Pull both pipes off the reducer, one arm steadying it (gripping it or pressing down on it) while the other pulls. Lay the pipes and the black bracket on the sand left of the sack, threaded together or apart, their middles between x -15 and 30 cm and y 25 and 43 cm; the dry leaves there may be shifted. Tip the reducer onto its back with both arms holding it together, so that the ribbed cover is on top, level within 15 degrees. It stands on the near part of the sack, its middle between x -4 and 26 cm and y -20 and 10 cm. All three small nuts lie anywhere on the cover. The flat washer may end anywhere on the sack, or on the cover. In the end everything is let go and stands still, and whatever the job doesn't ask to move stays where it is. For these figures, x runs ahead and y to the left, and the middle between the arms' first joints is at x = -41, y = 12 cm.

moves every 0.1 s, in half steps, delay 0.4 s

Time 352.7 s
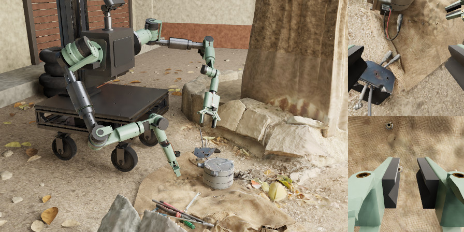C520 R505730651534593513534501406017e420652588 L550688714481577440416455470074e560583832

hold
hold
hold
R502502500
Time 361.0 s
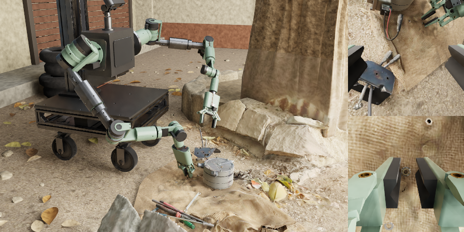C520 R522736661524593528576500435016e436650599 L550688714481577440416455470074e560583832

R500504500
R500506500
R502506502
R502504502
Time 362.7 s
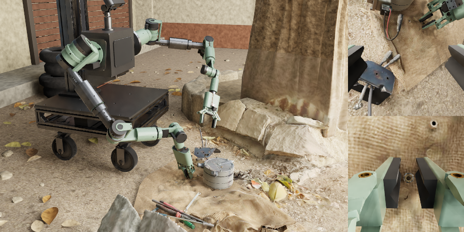C520 R523739663524593528576500435016e437651601 L550688714481577440416455470074e560583832

R495480495500500500506
R490460488500500500506
R493474491500500500506
R499494496500500500506
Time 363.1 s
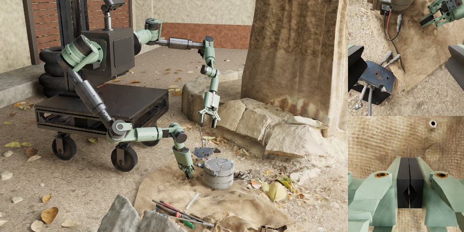C520 R523739663524593528576500435001e437651600 L550688714481577440416455470074e560583832

R500500500500500500506
R500500500500500500505
R500500500500500500505
R498506498496500497517
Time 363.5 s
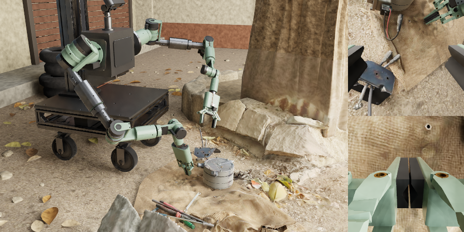C520 R522734661524593528576499435001e436650598 L550688714481577440416455470074e560583832

R495512493493502493517
R493512493495502493513
R493512495495500495500
R497506495
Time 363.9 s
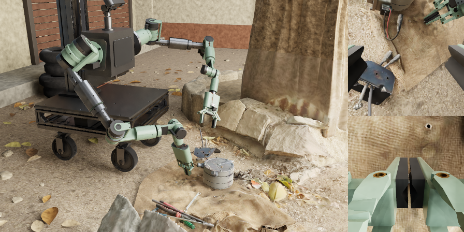C520 R521734661524593526576499435006e435651598 L550688714481577440416455470074e560583832

hold
hold
hold
R502502502
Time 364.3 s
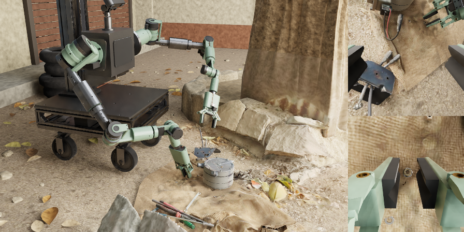C520 R520736660528593523576493435017e433652598 L550688714481577440416455470074e560583832

R502504502
hold
R502502500
R502504500
R502504502
R502504502
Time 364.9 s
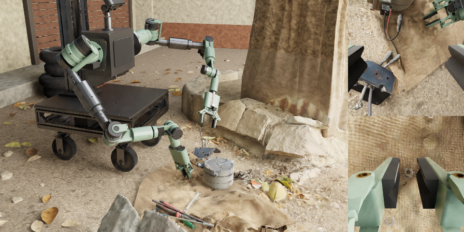C520 R520737660528593523576493435017e433652598 L550688714481577440416455470074e560583832

R502504502
hold
R502504502
R502504502
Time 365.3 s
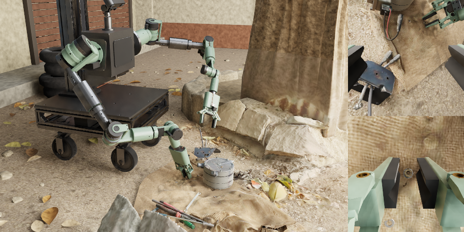C520 R521738660528593523575493434017e433652598 L550688714481577440416455470074e560583832

R500500500
hold
R500498500
hold
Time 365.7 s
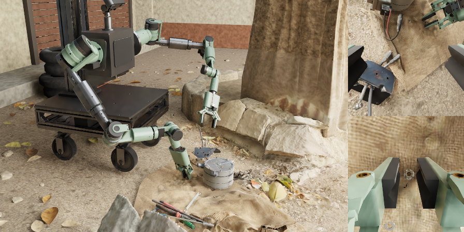C520 R521738660528593523576493435018e433652599 L550688714481577440416455470074e560583832

R500502500500500500489
R500502500500500500489
R500500500500500500493
hold
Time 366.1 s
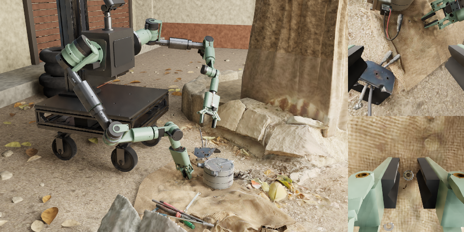C520 R521738660528593523576493435018e433652599 L550688714481577440416455470074e560583832

R495480495
R488460490
R491476492
R498496498
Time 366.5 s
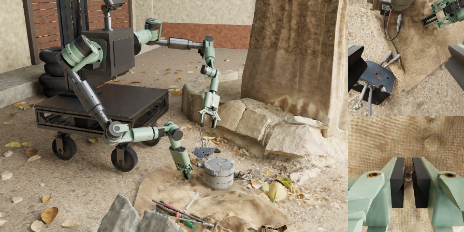C520 R521738660528593523576493435008e433652598 L550688714481577440416455470074e560583832

hold
hold
hold
R500482498
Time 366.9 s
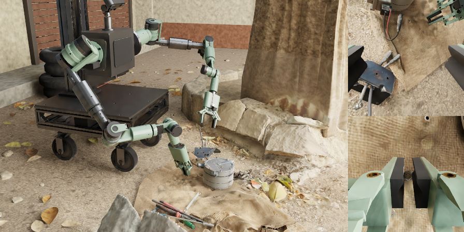C520 R520733659529593523576493435008e432651596 L550688714481577440416455470074e560583832

R503466496500500502500
R508432491499498504500
R512400488499498504500
R540394480499500506500
R563400474499498506500
R593432469499498506500
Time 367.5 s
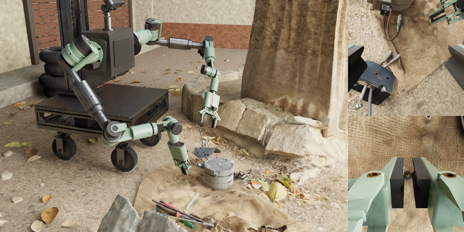C520 R519726658526594523576494435008e436649595 L550688714481577440416455470074e560583832

R611466466499498506500
R607484470499500504500
R594496474501500504500
R568510481
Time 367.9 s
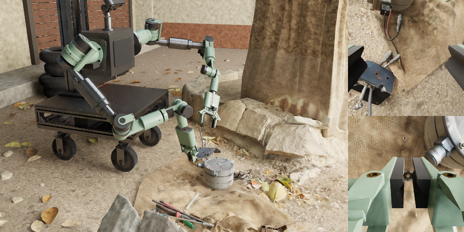C520 R532707652521595522577498436008e449640594 L550688714481577440416455470074e560583832

R544526489
R522524500
R506522501
R500514500500500502510
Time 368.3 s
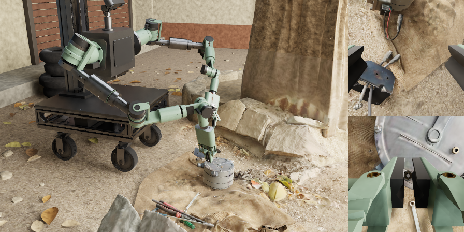C520 R552706647519596522577500437008e463631600 L550688714481577440416455470074e560583832

R500504500500500502510e500504512
R502500500500500500508
hold
hold
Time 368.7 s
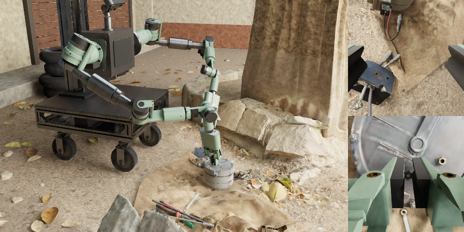C520 R554711646518596522577500436009e465629603 L550688714481577440416455470074e560583832

hold
hold
R498482502
R497464504
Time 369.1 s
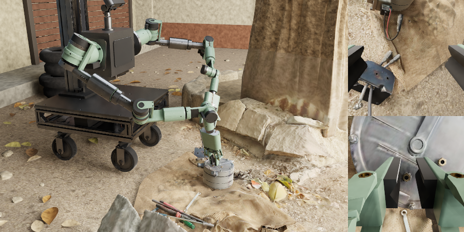C520 R554711647518596522577500437015e466630604 L550688714481577440416455470074e560583832

R485464514490480498500
R472472524480458497500
R463484536476444496500
R456496543472438495500
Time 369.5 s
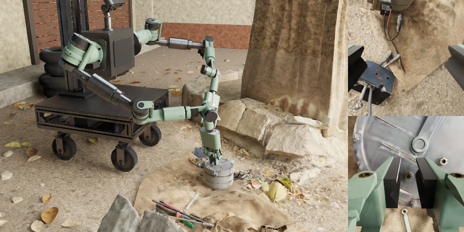C520 R553708647517596522578501437015e466629604 L550688714481577440416455470074e560583832

R456506543470436495500e502510533
R459512540470434495500e500514536
R466522535472434495500
R470530531470434495500
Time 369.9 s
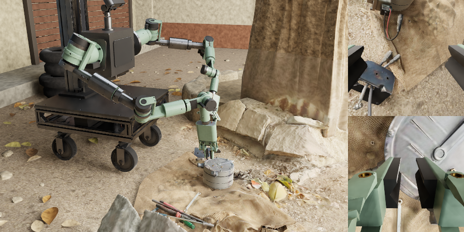C520 R546704654514598512596490472015e467628606 L550688714481577440416455470074e560583832

R477540527470436495500
R484550522470436495500
R488558520470434495500e481530537
R489562518470434495500e473538538
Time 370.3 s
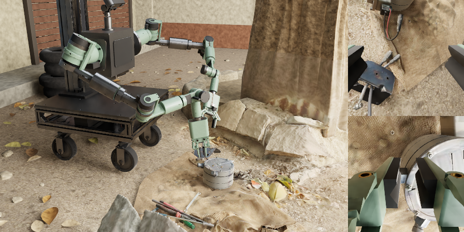C520 R538709661515599497596486526015e468630613 L550688714481577440416455470074e560583832

R492560513474442496500
R496556510476448496500
R506556503488472498500
R511560498e468532533
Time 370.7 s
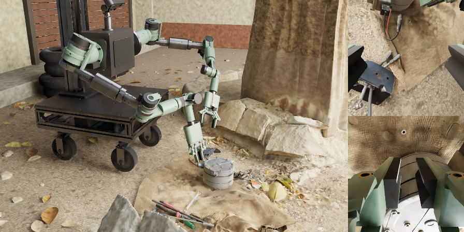C520 R536719666524596485569494572015e466633619 L550688714481577440416455470074e560583832

R509544495e466534535
R505530497
R502514500
hold
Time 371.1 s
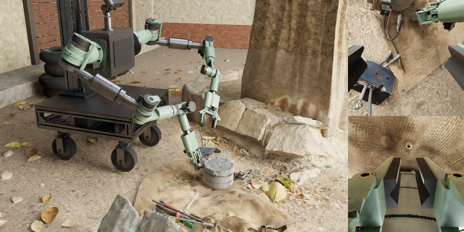C520 R538732666530593481550501587015e463637623 L550688714481577440416455470074e560583832

hold
hold
R502500502
R501502504
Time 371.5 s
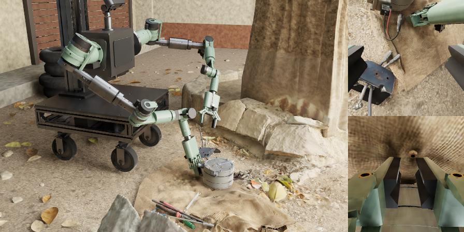C520 R537736666529594482551501586015e459641627 L550688714481577440416455470074e560583832

R499502504
R499500504e487510514
R499502504e487512516
R499502504
R499502504
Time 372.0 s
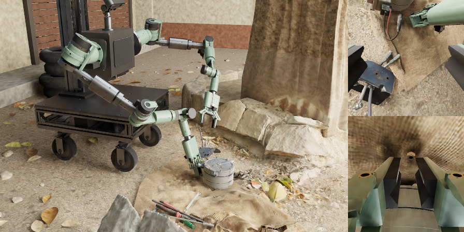C520 R537737667529594482551501586015e459641628 L550688714481577440416455470074e560583832

R502502502
R502504500
R502504500
R502504498
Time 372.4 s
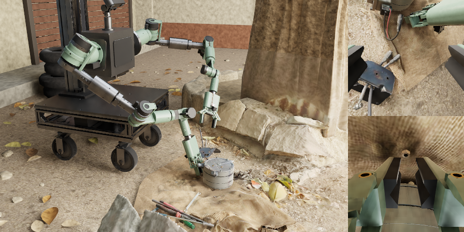C520 R538736668530594482551501586015e458642629 L550688714481577440416455470074e560583832

R502504498
R500504500
R500504500
R502504498
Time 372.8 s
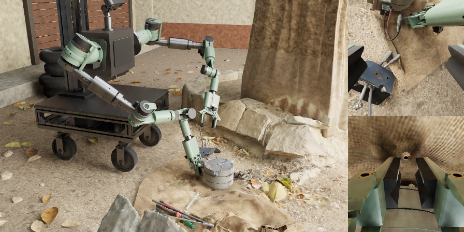C520 R538737668530594482551501586015e458642630 L550688714481577440416455470074e560583832

R502506500
R502504500
R500504500
R500504500
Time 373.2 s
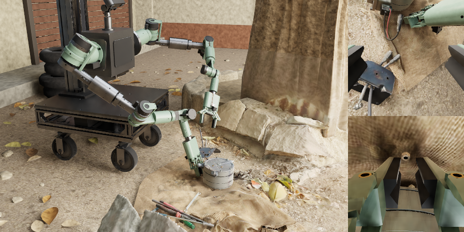C520 R538738667530594482551501586015e458642630 L550688714481577440416455470074e560583832

R500500500
R500500500
hold
hold
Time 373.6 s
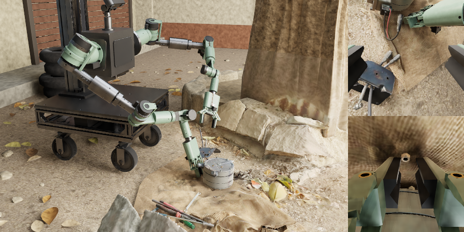C520 R539739667530594482551501586015e458642631 L550688714481577440416455470074e560583832

R500500500500500500491
R500502500500500500491
R500502500500500500494
hold
R493480503
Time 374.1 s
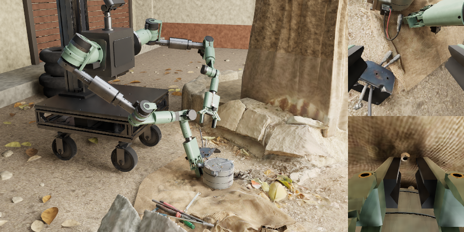C520 R539739667530594482551501586013e458642631 L550688714481577440416455470074e560583832

R486460508
R493474505
R498496500
hold
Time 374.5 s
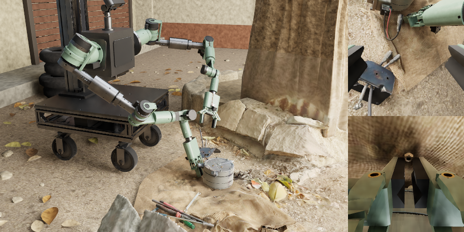C520 R538738668530594482550501587007e458642630 L550688714481577440416455470074e560583832

hold
R501482496
R501462496
R501426492502500502500
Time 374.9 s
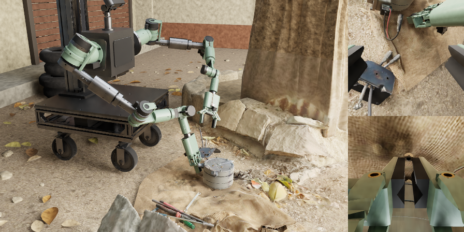C520 R537734669530594482550501587007e458642628 L550688714481577440416455470074e560583832

R500396488503500505500
R519388475503500505500
R533388463503500507500
R557432449
R573478442502502502500
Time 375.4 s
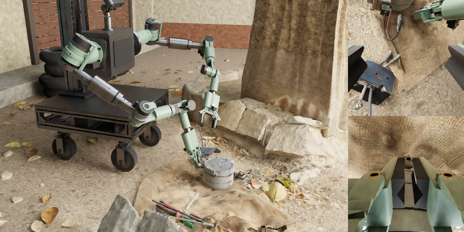C520 R536720667528595483551501586007e461638624 L550688714481577440416455470074e560583832

R557508453e511486504
R540524466502500502500e502500514
R519530485
R504526499
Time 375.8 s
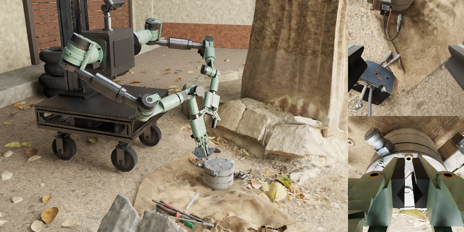C520 R547705657524596485550501586007e468631619 L550688714481577440416455470074e560583832

R500516500500500500511
R500504500500500500511
R500500502500500500509
hold
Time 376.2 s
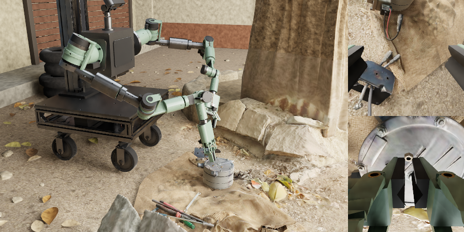C520 R553709653524596486550501586007e469630620 L550688714481577440416455470074e560583832

hold
hold
hold
R498484500
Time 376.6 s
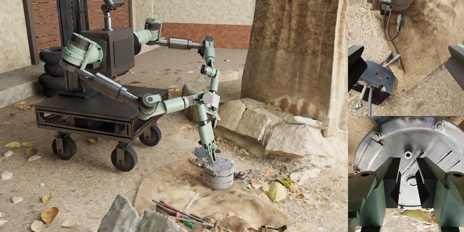C520 R553710653524596486550501586016e469630620 L550688714481577440416455470074e560583832

R500468498
R499442496509498506540
R495418495518494511540e512480476
R495422491522492514540e512480480
R493438491522492514523
R495456493514496511511
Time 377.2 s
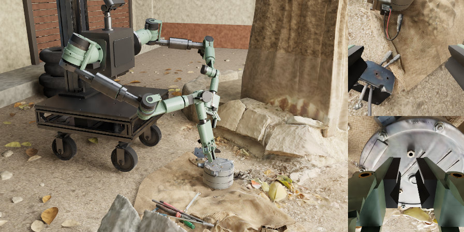C520 R552705653521597488550500587026e470629619 L550688714481577440416455470074e560583832

R499472496509498506500
R500486500506498503500
hold
hold
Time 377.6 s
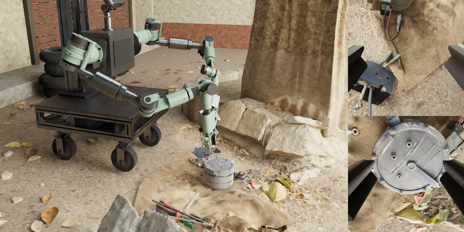C520 R551690651512599503545492589066e472624614 L550688714481577440416455470074e560583832

hold
hold
hold
hold
